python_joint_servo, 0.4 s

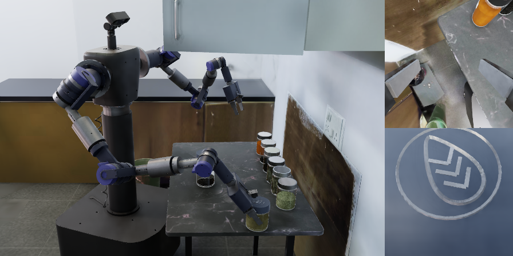R joints 137 -62 -90 -57 33 72 -20, 783 -403 60, 57 20 -80, 35 -94 1, 88. L joints 58 54 -76 -119 -39 114 -39, 493 477 185, 38 -4 -92, -9 -100 0, 89. Camera 989 -1673 873, -33 88 -34, 94 35 0
right.servo_j([2.395, -1.089, -1.564, -0.990, 0.576, 1.251, -0.350])
right.gripper.move(0.088)
left.servo_j([1.013, 0.946, -1.326, -2.069, -0.679, 1.995, -0.680])
left.gripper.move(0.089)

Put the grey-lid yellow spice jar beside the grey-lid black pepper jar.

right.servo_j([2.288, -1.082, -1.560, -1.289, 0.637, 1.417, -0.309])
right.gripper.move(0.083)
left.servo_j([1.010, 0.944, -1.325, -2.065, -0.677, 1.990, -0.674])
left.gripper.move(0.090)
